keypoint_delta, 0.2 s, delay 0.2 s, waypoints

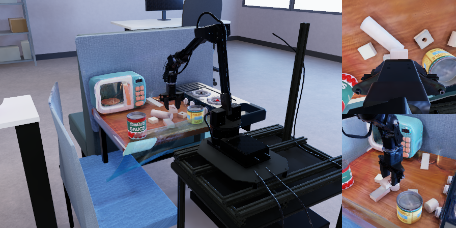R 4 438 1122, 0 100 -1, 97 0 24, 29. Camera 503, 0 39 92, 100 0 0

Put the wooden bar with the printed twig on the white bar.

R491502473528499510471499496
